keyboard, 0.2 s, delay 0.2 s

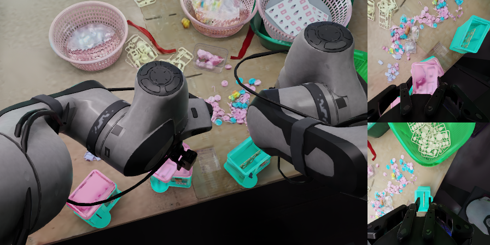R 211 790 346, 1 100 -1, 65 -1 -76, 28. L -40 828 300, -1 100 0, 85 1 -52, 72. Camera 955, 0 90 43, 100 0 0

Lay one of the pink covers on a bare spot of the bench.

R> a15 f10 s7 L> a20 s3 q3 x40
